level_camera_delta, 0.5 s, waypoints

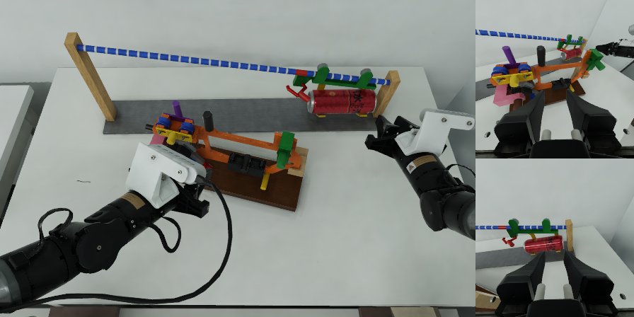R 287 563 401, -6 35 94, 98 18 0, 31. L -80 522 279, 51 47 72, 84 -10 -53, 36. Camera 705, -1 87 50, 100 1 0

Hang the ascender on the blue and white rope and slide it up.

R500500500500500500499 L489445552515501507501
